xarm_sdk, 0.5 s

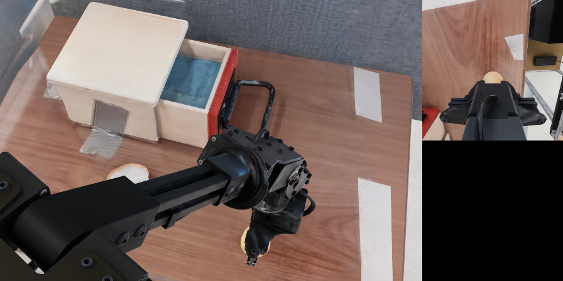R 246 -114 58, -1 1 -100, -100 3 1, 23. Camera 13 -118 612, 51 13 -85, 25 -97 0
arm.set_servo_cartesian([245.7, -114.5, 58.5, 179.2, 0.4, -91.6])
arm.set_gripper_position(390)

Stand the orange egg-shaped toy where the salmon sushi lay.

arm.set_servo_cartesian([242.6, -124.7, 45.9, 179.7, 0.2, -91.7])
arm.set_gripper_position(0)
